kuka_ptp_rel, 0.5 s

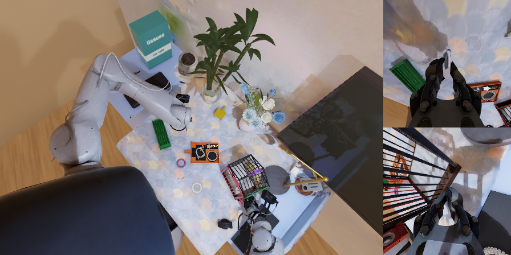R joints -21 -53 -8 -64 12 -17 27, 491 -109 17, 24 67 -70, 50 -71 -50, 0. L joints 11 -25 17 -104 -92 55 37, 368 393 60, 19 29 -94, 84 -55 0, 12. Camera 230 -11 1020, 15 33 -93, 91 -41 0

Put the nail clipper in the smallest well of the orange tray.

L: PTP_REL {A1 -0.90, A2 -7.50, A3 1.77, A4 -3.17, A5 -18.44, A6 -5.05, A7 18.56}
L: GRIP(0.0)
